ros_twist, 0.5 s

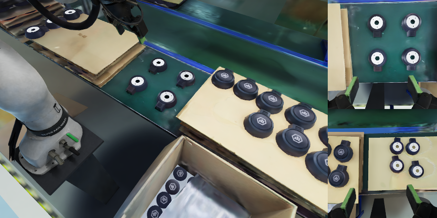R 350 -523 391, 49 -1 -87, 2 -100 2, 91. L 363 389 274, 34 0 -94, 1 -100 0, 90. Camera -44 -21 626, 49 32 -81, 57 -82 2

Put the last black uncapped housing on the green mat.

right_twist: {linear: {x: 0.000, y: 0.000, z: 0.000}, angular: {x: 0.00, y: 0.00, z: 0.00}}
right_gripper: {position: 0.091}
left_twist: {linear: {x: 0.001, y: 0.001, z: -0.001}, angular: {x: 0.00, y: 0.00, z: 0.00}}
left_gripper: {position: 0.091}
